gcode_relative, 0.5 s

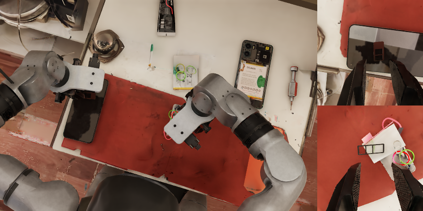R 246 -40 42, -25 11 -96, 47 88 -2, 35. L 246 213 55, 4 -27 -96, -98 -19 1, 26. Camera 101 -11 932, 18 6 -98, 30 -95 0

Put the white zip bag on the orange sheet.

T1 G91 G1 X-3.0 Y-1.5 Z0.3 A0.2 B0.0 C1.9 S36.2
T2 G91 G1 X0.0 Y0.0 Z0.0 A0.0 B0.0 C0.0 S25.6
